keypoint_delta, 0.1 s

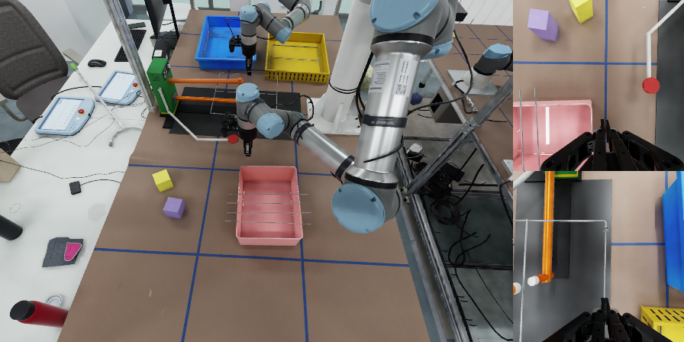R -22 866 1267, 1 100 -2, 6 2 100, 4. L -18 854 692, 0 100 0, 3 0 100, 6. Camera 1007, 2 82 58, 100 -2 0

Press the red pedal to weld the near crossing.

R615499495501501506500500497 L546496401500499512501500493
